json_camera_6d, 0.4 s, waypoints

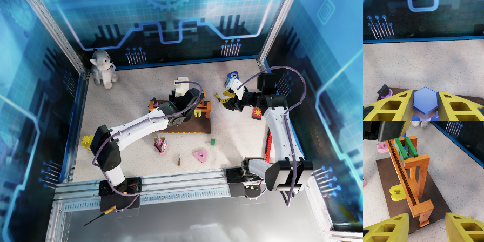R 187 -101 852, -74 -13 65, 42 -85 31, 31. L -8 -135 883, -9 -61 79, 100 -7 6, 19. Camera 982, -2 -47 -89
{"right": {"position": [0.187, -0.101, 0.852], "rotation": [-0.518, -0.503, -0.691, 0.420, -0.854, 0.307], "gripper": 0.031}, "left": {"position": [-0.008, -0.135, 0.883], "rotation": [-0.017, -0.789, -0.614, 0.996, -0.070, 0.062], "gripper": 0.019}}

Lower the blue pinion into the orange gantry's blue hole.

{"right": {"position": [0.159, -0.082, 0.871], "rotation": [-0.439, -0.553, -0.708, 0.424, -0.822, 0.380], "gripper": 0.031}, "left": {"position": [-0.009, -0.135, 0.894], "rotation": [-0.072, -0.746, -0.662, 0.991, -0.126, 0.034], "gripper": 0.000}}
